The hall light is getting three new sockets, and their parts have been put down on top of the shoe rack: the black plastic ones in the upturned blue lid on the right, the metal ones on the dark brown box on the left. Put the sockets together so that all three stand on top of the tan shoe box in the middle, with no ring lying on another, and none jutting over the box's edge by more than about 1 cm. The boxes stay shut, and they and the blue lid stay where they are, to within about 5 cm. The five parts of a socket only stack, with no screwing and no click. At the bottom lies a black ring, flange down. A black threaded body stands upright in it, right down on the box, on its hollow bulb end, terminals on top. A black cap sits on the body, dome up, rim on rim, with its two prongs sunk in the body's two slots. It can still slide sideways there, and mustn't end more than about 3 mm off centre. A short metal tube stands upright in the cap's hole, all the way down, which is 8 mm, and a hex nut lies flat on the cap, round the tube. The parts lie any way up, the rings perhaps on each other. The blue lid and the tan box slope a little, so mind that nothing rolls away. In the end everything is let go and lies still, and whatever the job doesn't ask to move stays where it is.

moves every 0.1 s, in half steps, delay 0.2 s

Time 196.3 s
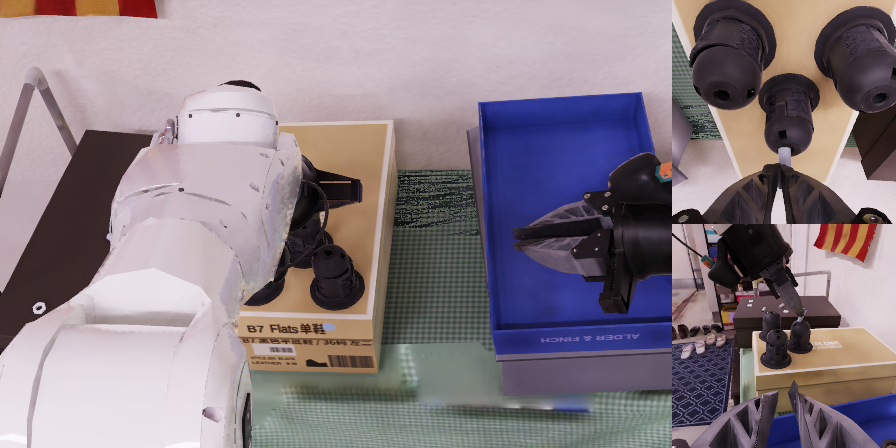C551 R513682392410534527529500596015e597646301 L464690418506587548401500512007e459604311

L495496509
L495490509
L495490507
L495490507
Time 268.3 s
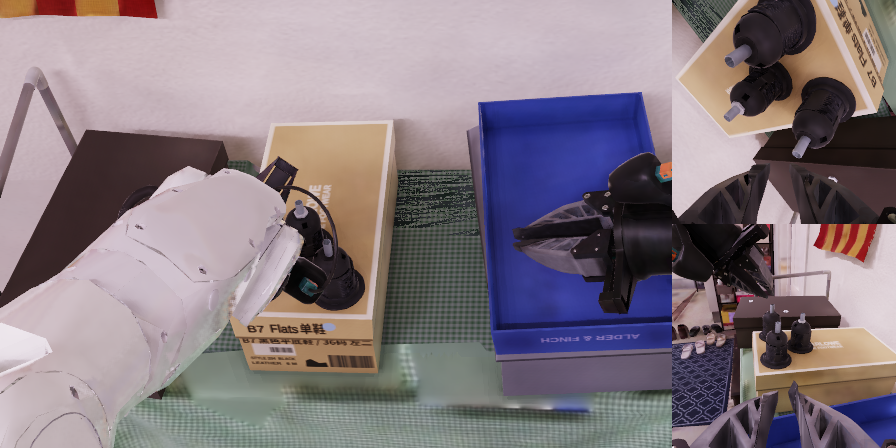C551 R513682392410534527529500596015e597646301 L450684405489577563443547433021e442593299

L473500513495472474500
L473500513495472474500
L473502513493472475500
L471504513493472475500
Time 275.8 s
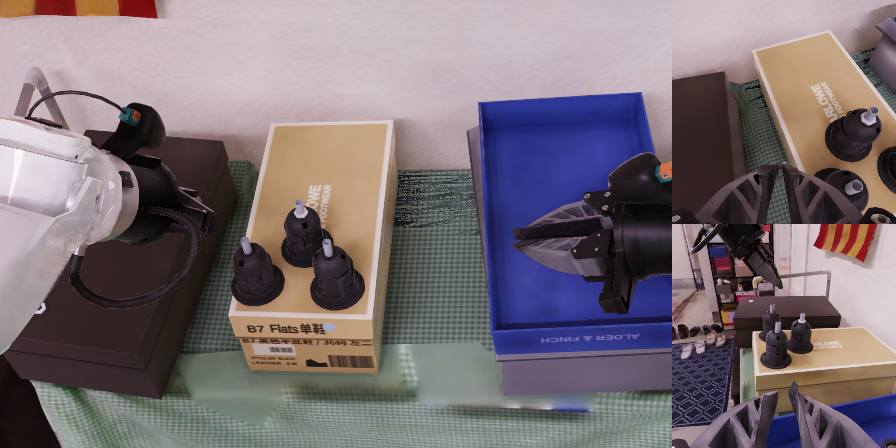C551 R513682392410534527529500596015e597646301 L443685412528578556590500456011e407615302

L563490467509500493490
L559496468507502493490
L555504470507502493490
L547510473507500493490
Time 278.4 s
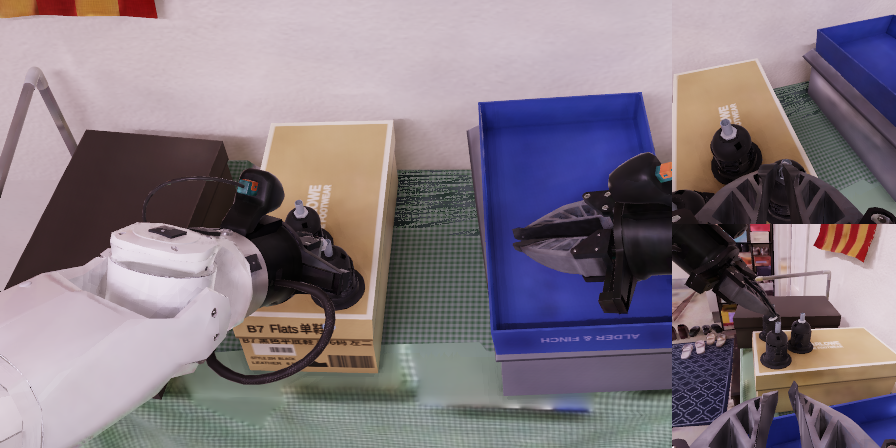C551 R513682392410534527529500596015e597646301 L469688403535566567590498456011e405615300

L505504506
L504504504
L504504502
L504504502
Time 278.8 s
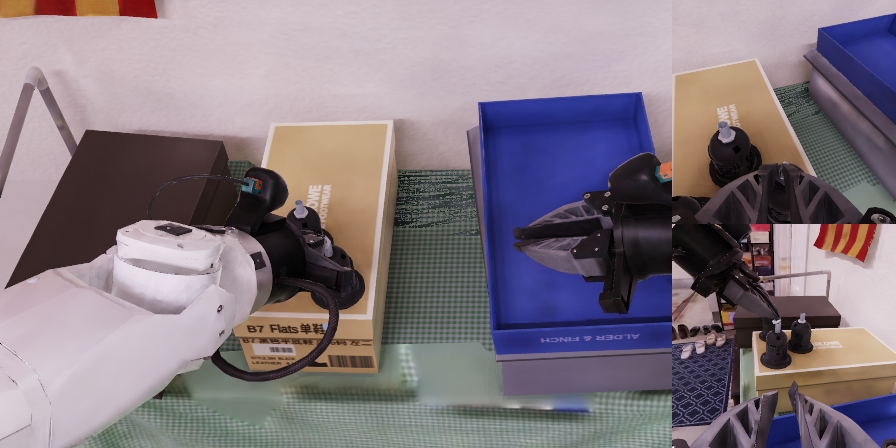C551 R513682392410534527529500596015e597646301 L470689404535566567590498456011e406615301

L504502504
L502502504
hold
L504502502
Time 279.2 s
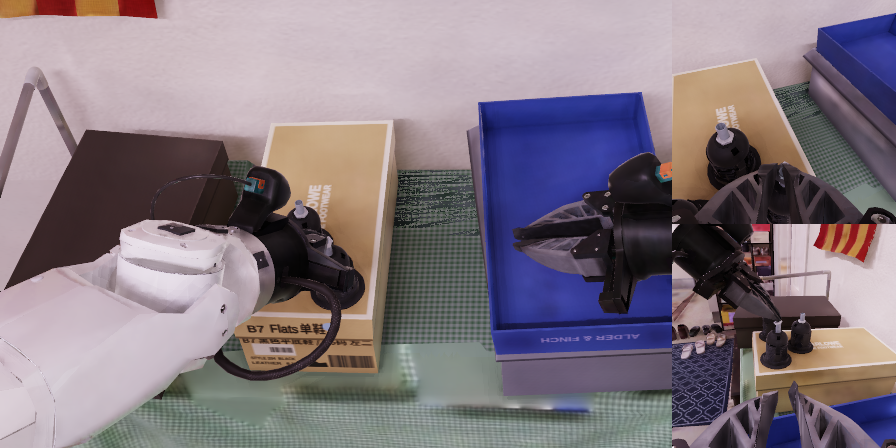C551 R513682392410534527529500596015e597646301 L470690404535566567590497455011e406615302

L504502502494500503490
L502504502490500505490
L502504502491502507490
L502504500490502505490
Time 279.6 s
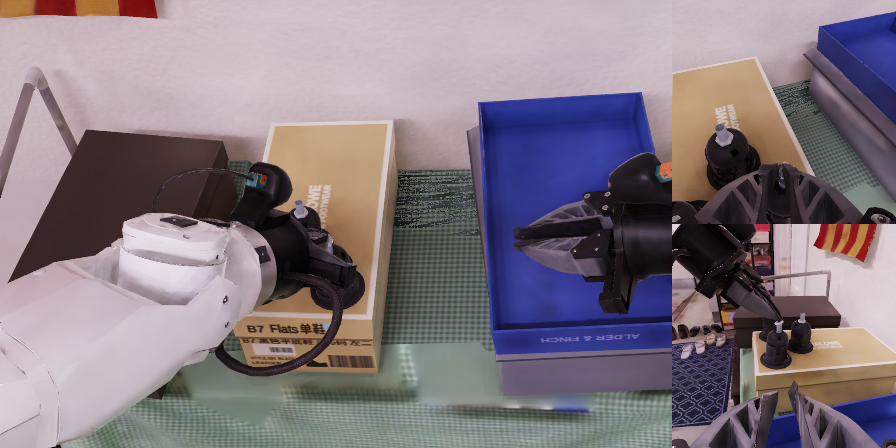C551 R513682392410534527529500596015e597646301 L470690404534568565590497456011e408614302

L502504500488500505490
L502504500487500507490
L502506500487502507490
L500506500485502508490
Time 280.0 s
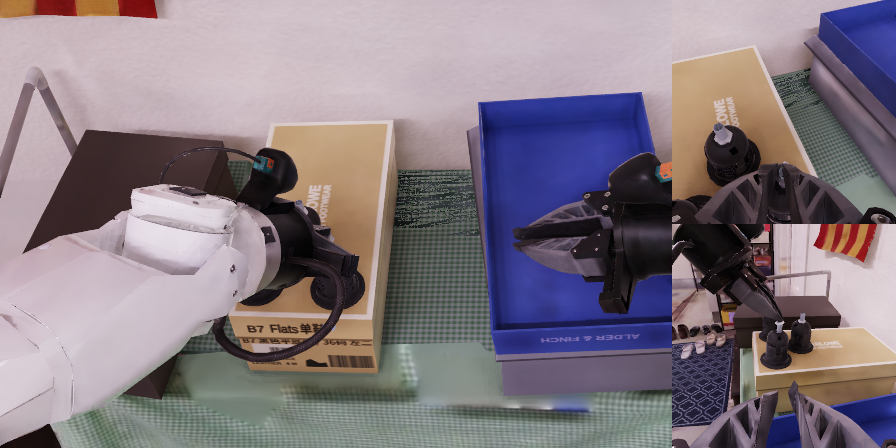C551 R513682392410534527529500596015e597646301 L470690405531575559590497456011e412612304

L500506498485500510490
L500508500485500510490
L500508500485500508490
L500508498485500508490
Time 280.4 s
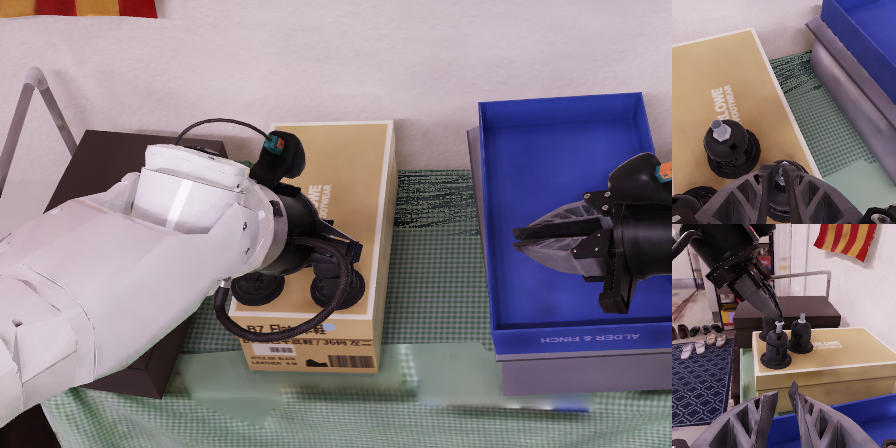C551 R513682392410534527529500596015e597646301 L470690404527582550590497455011e417611307

L500508496485502510490
L500508498485502510490
L500502504492500505490
L504500504
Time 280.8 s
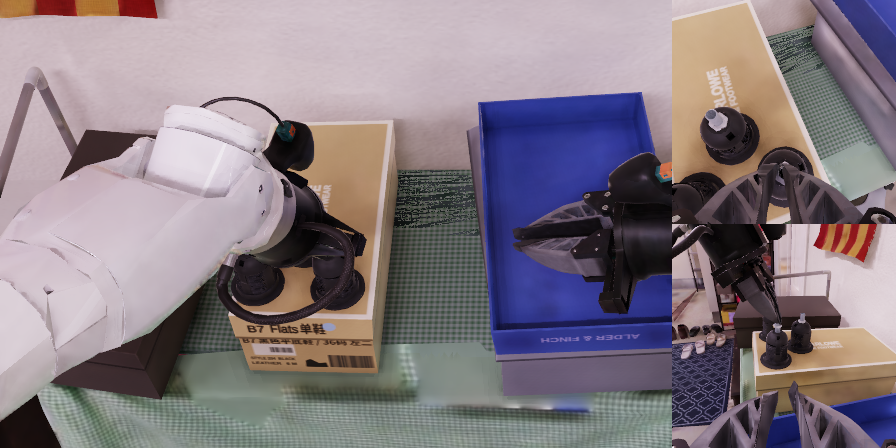C551 R513682392410534527529500596015e597646301 L470691403522589540589498455011e422610310

hold
hold
hold
hold
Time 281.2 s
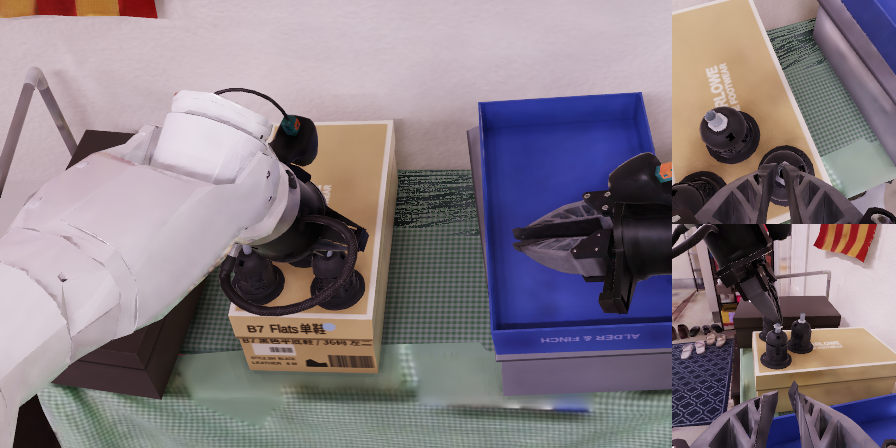C551 R513682392410534527529500596015e597646301 L470691404522589540589498455011e423610311

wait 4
L500502500
L500506500
L500508498
L498508498
L498508498e510492499
L498508500e514490499
L498504500500500502514
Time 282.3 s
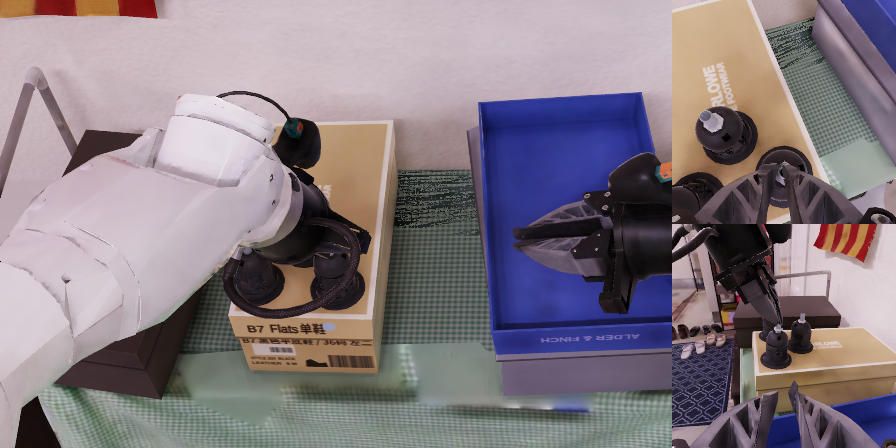C551 R513682392410534527529500596015e597646301 L470693404523589540590497456011e424610311

L498500500500500500513
L498500498500500500509
hold
hold
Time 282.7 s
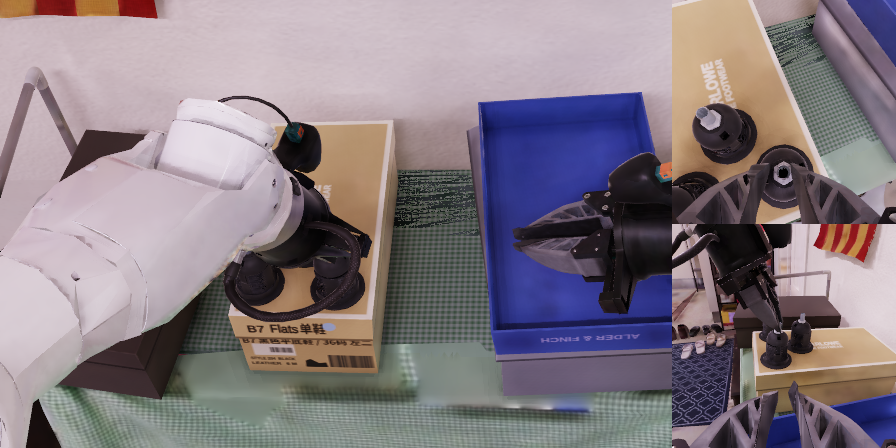C551 R513682392410534527529500596015e597646301 L471693404522589539589497455022e425609311

hold
L496490498
L495480494
L487468489
L478462486
L455472491502504498500
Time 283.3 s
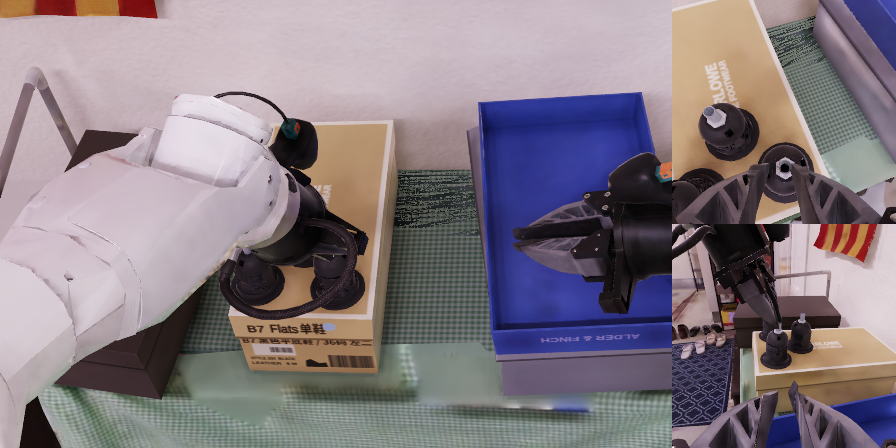C551 R513682392410534527529500596015e597646301 L469690402522589540589498455022e424608309

L435486493e471490473
L447498495e488490481
L450500499502502502500
L442506500502506500500
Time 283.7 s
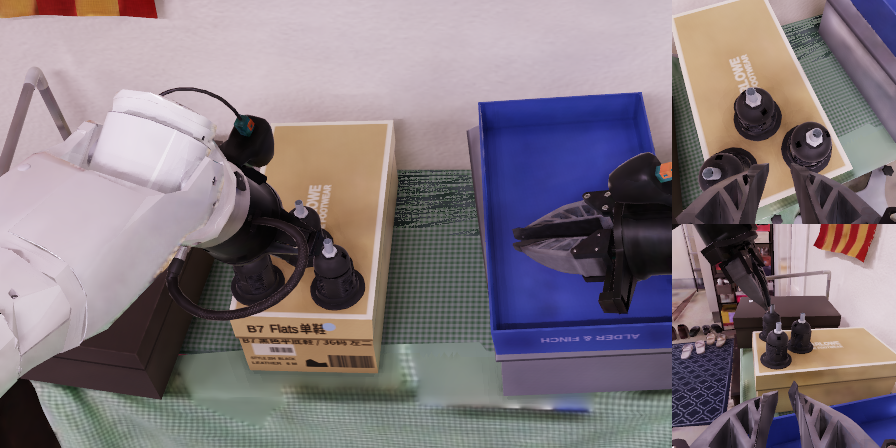C551 R513682392410534527529500596015e597646301 L459687401523589540589497454022e419607305

L430512499500504498500
L428512501502504498500
L428510501e479506488
L428510499500502498500e483506490
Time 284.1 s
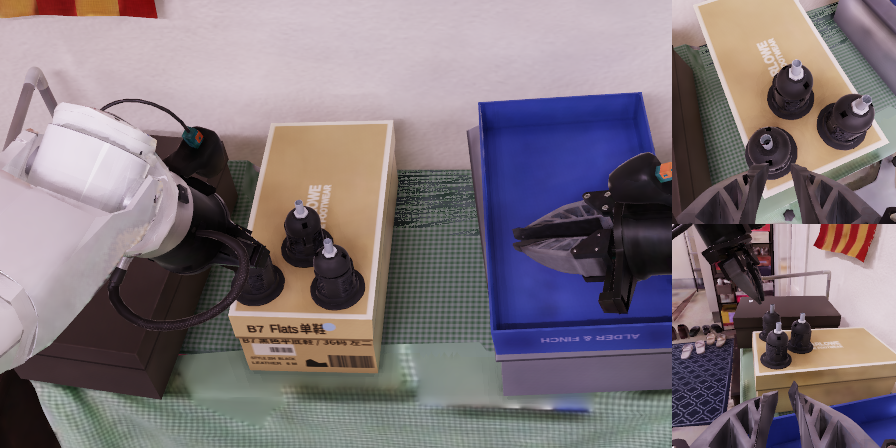C551 R513682392410534527529500596015e597646301 L447689401525588540586499449022e414608302

L428510499502504500500
L428510501502504500500
L428512499500504500500
L430512501502504498500
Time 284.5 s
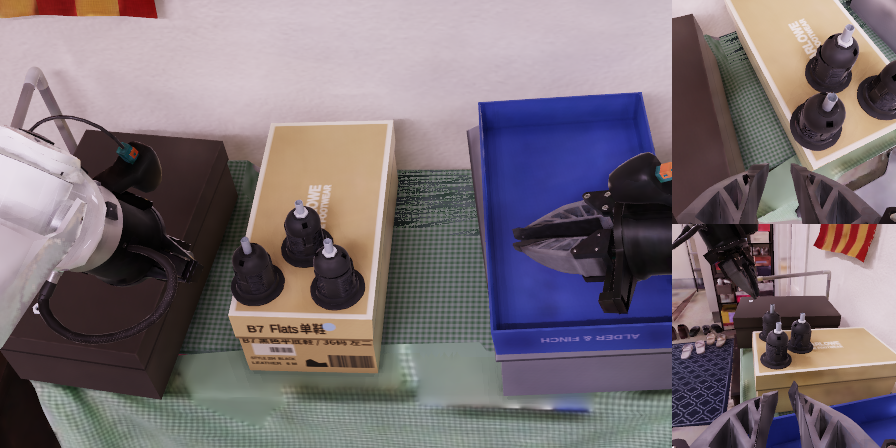C551 R513682392410534527529500596015e597646301 L432691400526588539584499446022e409611300

L426516500502504498500
L428516499
L428516499500502500500
L427516497500504500500
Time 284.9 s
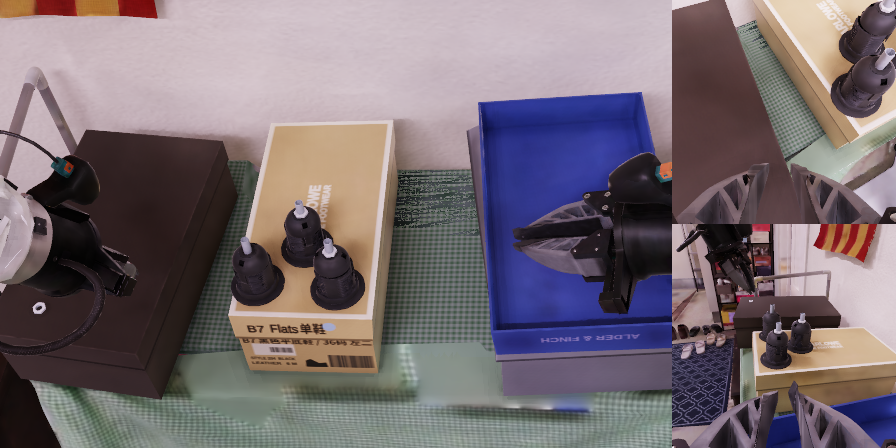C551 R513682392410534527529500596015e597646301 L418693401528587540582499443022e406614300

L425518498500504500500
L430518499
L436516499500502500500
L445514498
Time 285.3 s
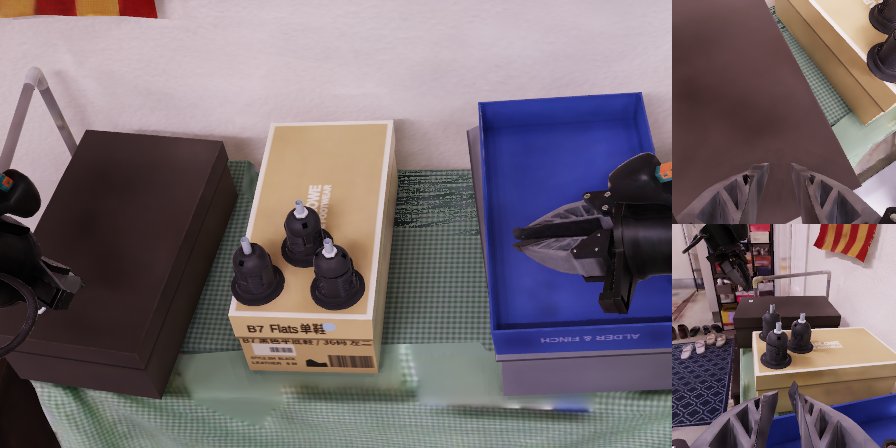C551 R513682392410534527529500596015e597646301 L404695401530587539580500440022e403619302

L454514499500502500500
L472510499
L476510498
L480506498
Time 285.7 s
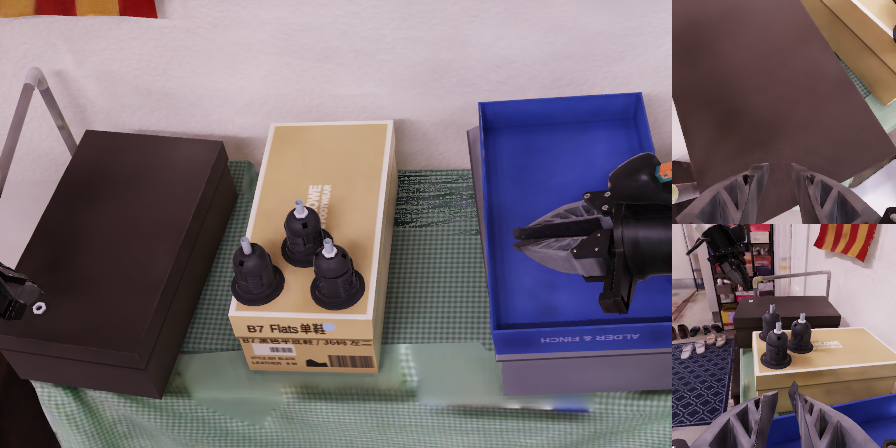C551 R513682392410534527529500596015e597646301 L395697401531587539579500438022e403623304

L478508498500502500500
L484506500
L484506500
L486504499
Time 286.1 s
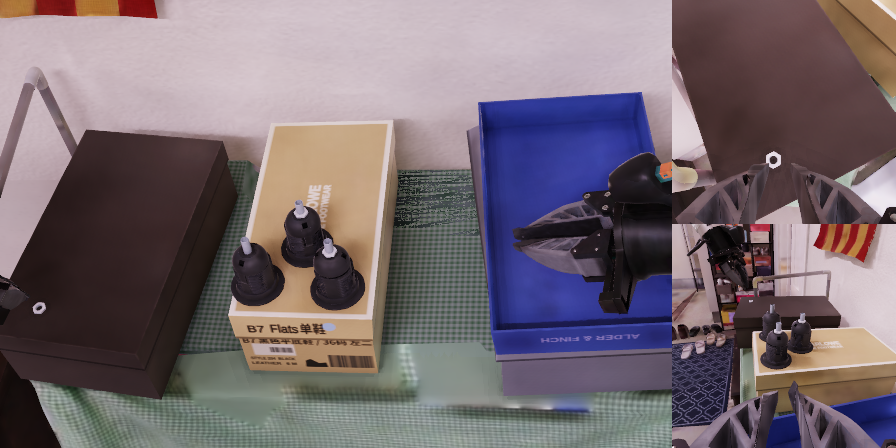C551 R513682392410534527529500596015e597646301 L391698401531587539578500437022e402625305

L486506499
L488506499
L494504499
hold
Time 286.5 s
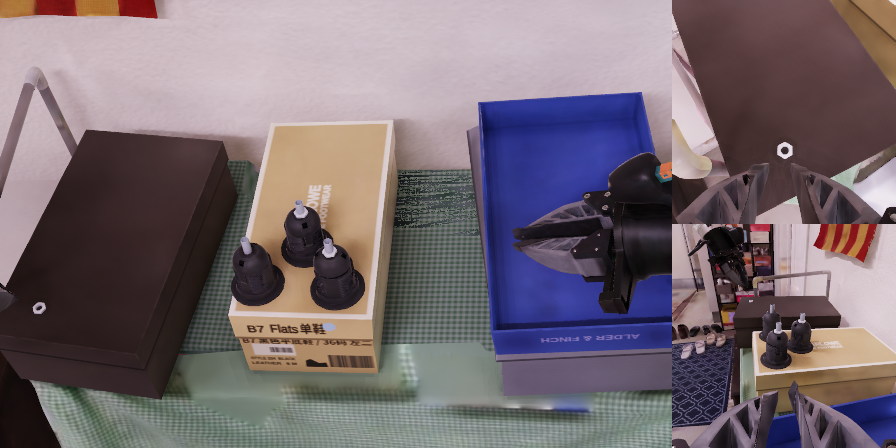C551 R513682392410534527529500596015e597646301 L389698400531587539578500437022e402627306

hold
hold
L506512503500502498500
L511522507
L513532511
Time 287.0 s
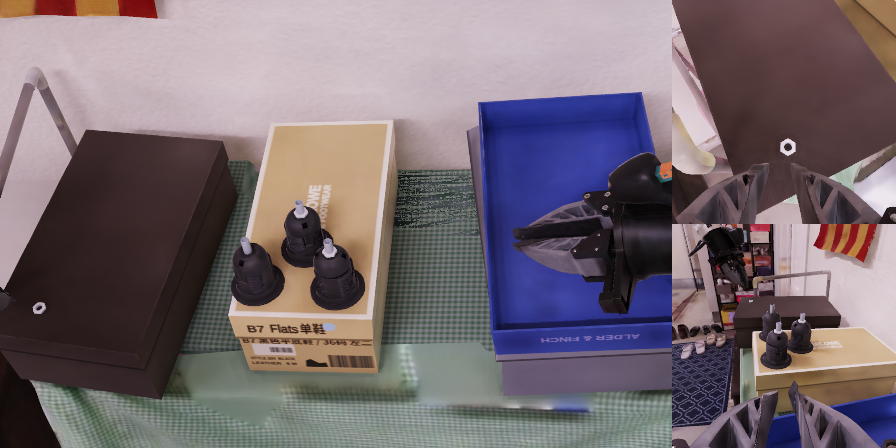C551 R513682392410534527529500596015e597646301 L389699401532586539578500437022e403628307

L516534514
L515532512
L511528511
L507518509
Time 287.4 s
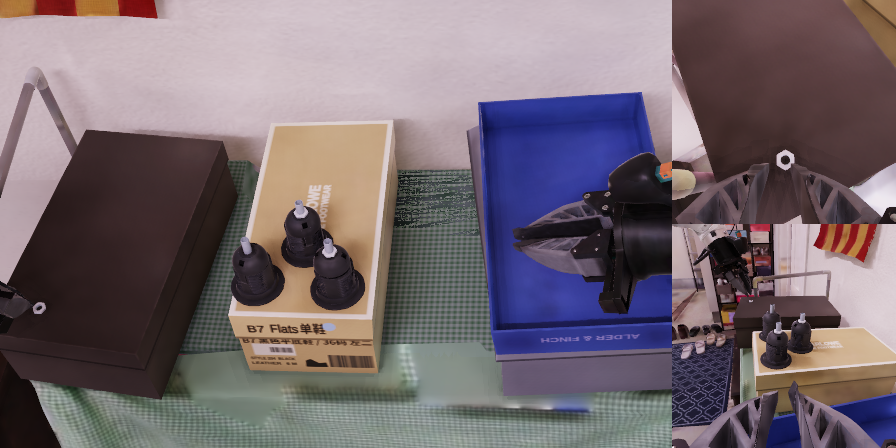C551 R513682392410534527529500596015e597646301 L391705403532586539578499437022e403631309

L505512506
L502504504
L502504502
L502504502500502502478
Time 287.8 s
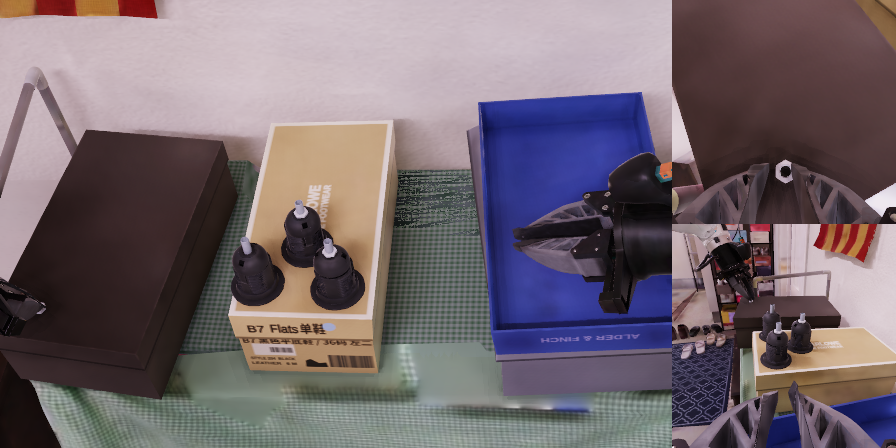C551 R513682392410534527529500596015e597646301 L392707404532586539578499437022e404632310

L502504502500502502478
L500504500498502500490
L500504500498500500490
L500504500500500502490
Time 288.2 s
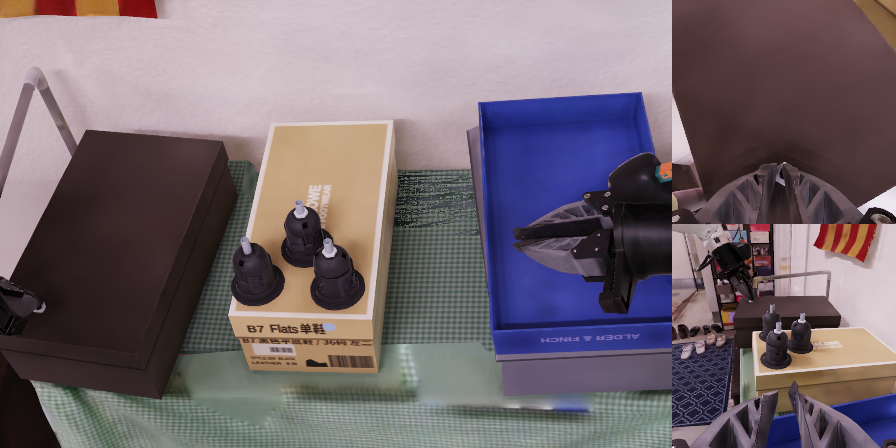C551 R513682392410534527529500596015e597646301 L392707404533586539577499436011e404632310

L500498498
L502492496
L500484498
L498476500
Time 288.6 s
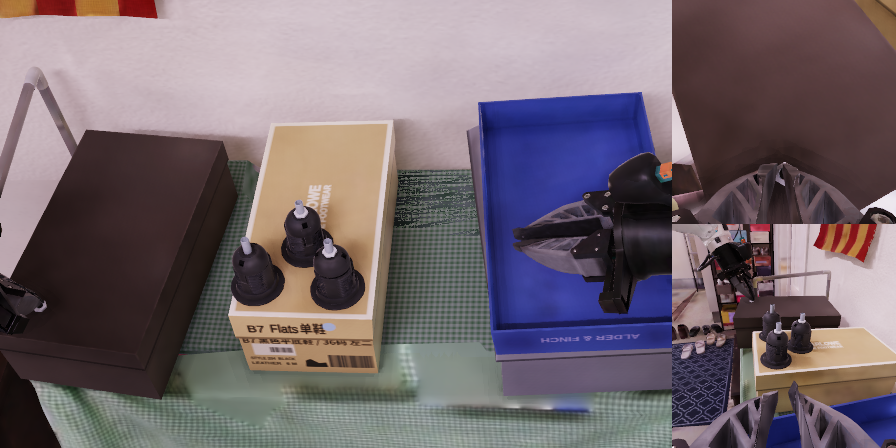C551 R513682392410534527529500596015e597646301 L393707404532587539577500436011e405632310

L498472500
L500472502
L500482502
L500490502
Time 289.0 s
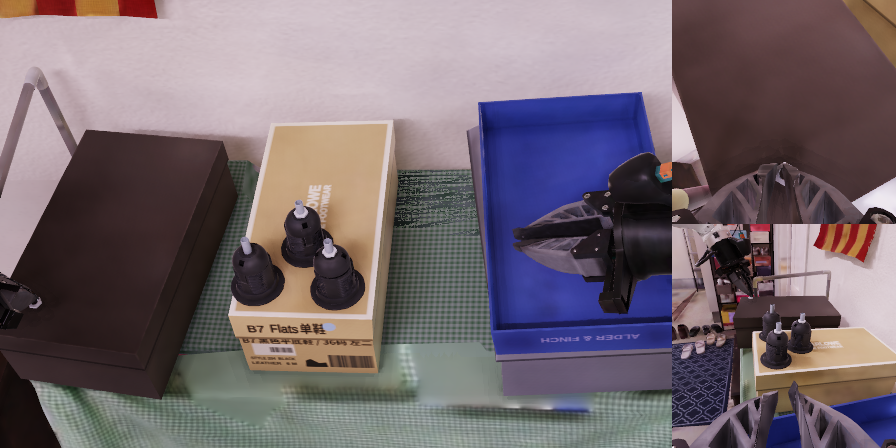C551 R513682392410534527529500596015e597646301 L393703404532587538577500436011e405631310

L498494500
L500496500
L500496500
L500496502
L498496500
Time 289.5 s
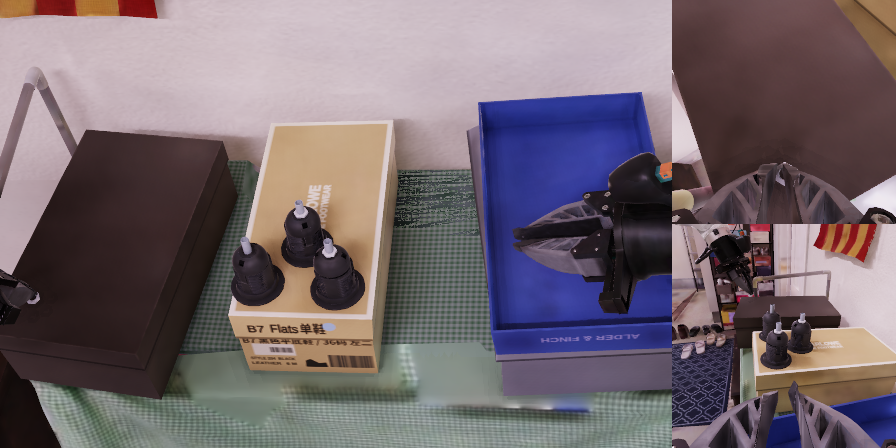C551 R513682392410534527529500596015e597646301 L393702404532587539577500436011e405630310

hold
hold
hold
L526494499504500496490
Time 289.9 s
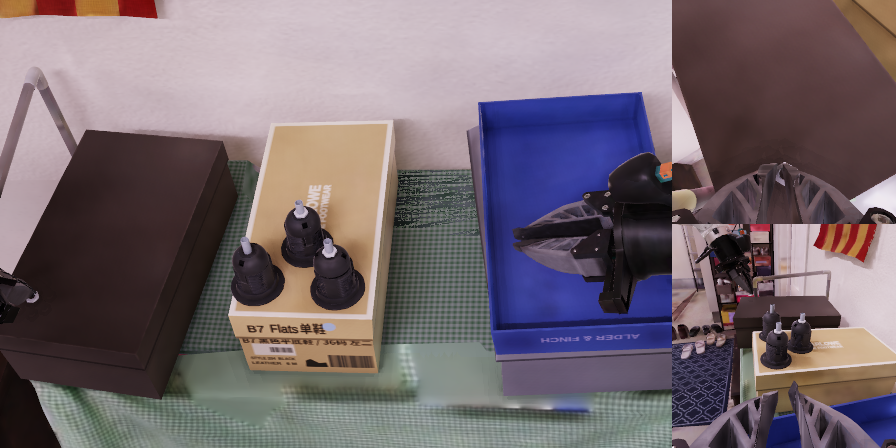C551 R513682392410534527529500596015e597646301 L392702404532587539577500436011e404629309

L552486499505500493490
L570480495507502489490
L572476495509502489490
L566478495509502489490
L568478495509502489490
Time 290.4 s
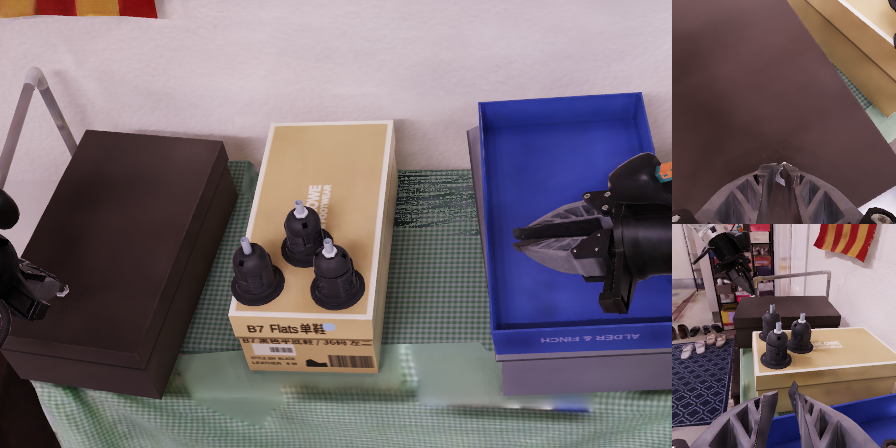C551 R513682392410534527529500596015e597646301 L404699404536583542577499436011e402624304

L570478495509500489490
L572478497509500489490
L570476497509502491490
L572478495509502491490
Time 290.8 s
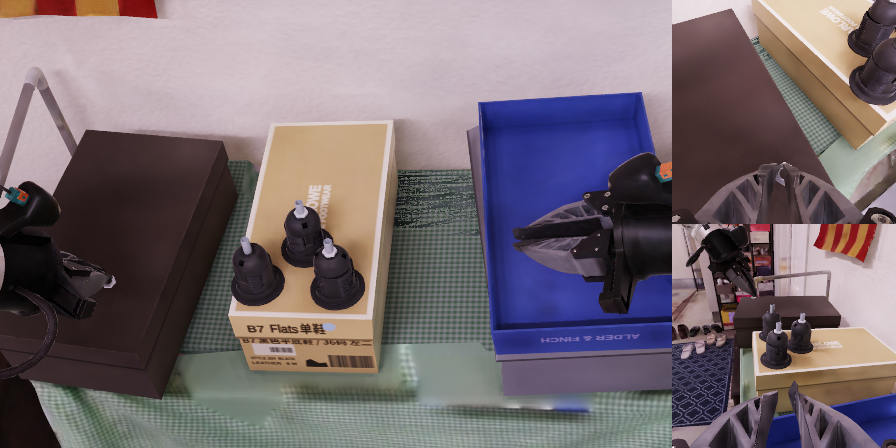C551 R513682392410534527529500596015e597646301 L418696403542578547576498435011e400620299

L572478495509502489490
L568480495507502489490
L560480498507502491490
L554482496507502493490
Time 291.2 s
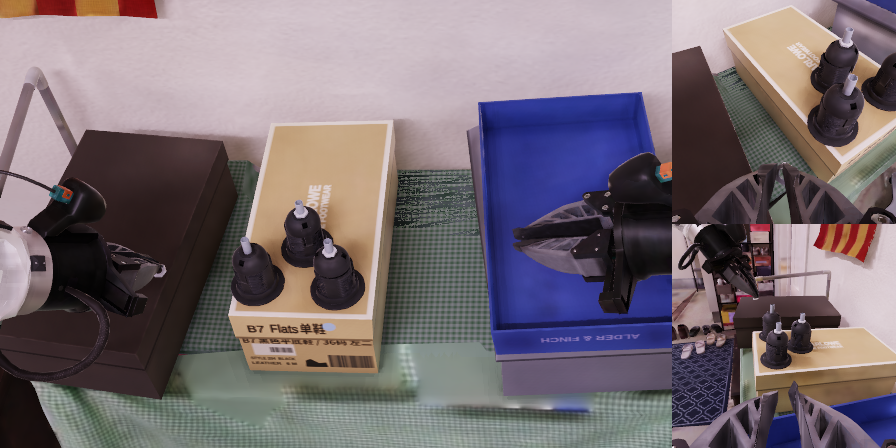C551 R513682392410534527529500596015e597646301 L432692402547572551576497435011e398619295

L544486497505500493490
L528490499
L520492500504502498490
L520492500504502498490e491508495
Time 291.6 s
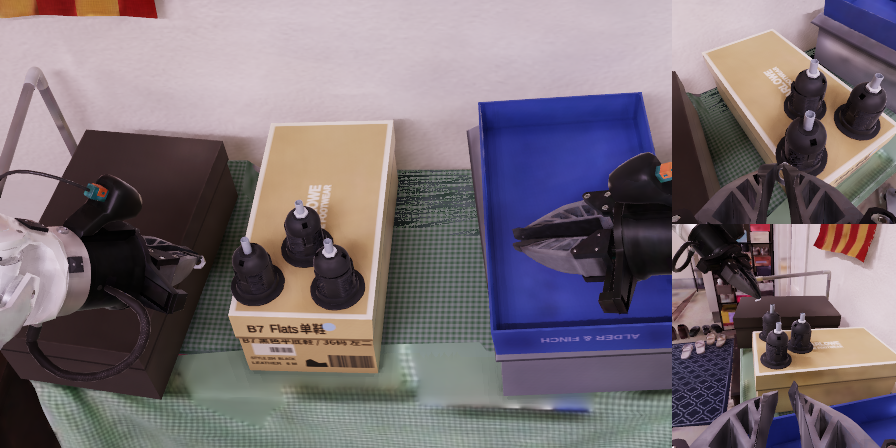C551 R513682392410534527529500596015e597646301 L440690402550569553575496434011e398619294

L522492500504500496490
L518494498
L516498496
L516494500502500498490
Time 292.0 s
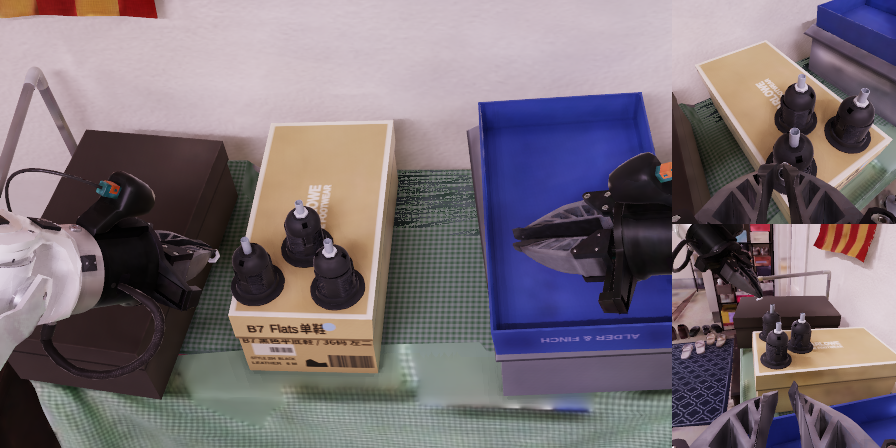C551 R513682392410534527529500596015e597646301 L444689402551567554575496434011e397619294

L516492500
L514494501504500498490
L510496501
L504496500
